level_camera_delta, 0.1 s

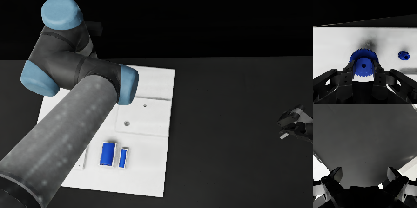R 271 539 117, 2 100 1, 77 -1 -64, 85. L -189 786 386, 0 100 0, 99 0 -11, 31. Camera 848, 0 93 36, 100 0 0

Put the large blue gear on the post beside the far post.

R500500500 L500504499500500500469
